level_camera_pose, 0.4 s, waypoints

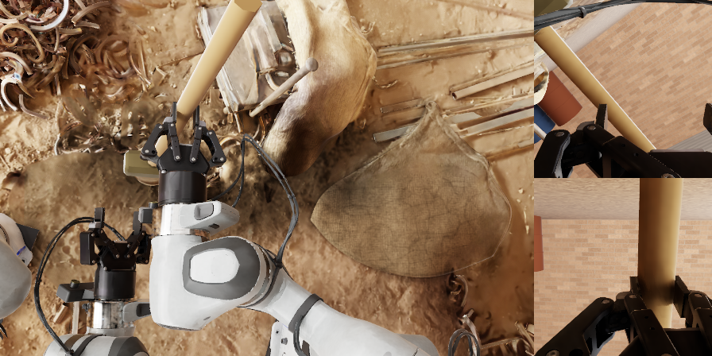R 166 789 199, 5 20 98, -100 1 5, 33. L 84 977 44, 3 2 100, -81 -58 4, 87. Camera 1181, 37 92 11, 93 -37 0
R542697300505520598400501505033 L521744261503502600419442504087

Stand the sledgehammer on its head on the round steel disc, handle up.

R542699290505511599400500505000 L516743255508499600425434505087
